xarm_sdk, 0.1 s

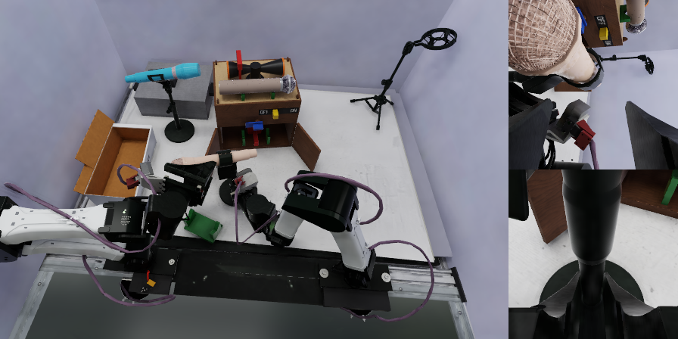R 251 63 55, 84 54 -10, 54 -84 1, 17. L 180 120 237, 97 -18 -15, 10 -23 97, 64. Camera -188 -13 849, 53 2 -85, 7 -100 2
right.set_servo_cartesian([251.1, 62.7, 54.7, 176.0, -84.0, 36.6])
right.set_gripper_position(167)
left.set_servo_cartesian([180.2, 119.5, 236.6, 98.6, -11.8, 77.9])
left.set_gripper_position(635)

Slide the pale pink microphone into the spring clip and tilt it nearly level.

right.set_servo_cartesian([252.5, 60.1, 56.8, 179.4, -83.7, 32.1])
right.set_gripper_position(0)
left.set_servo_cartesian([178.9, 125.0, 236.8, 103.1, -24.8, 73.4])
left.set_gripper_position(639)
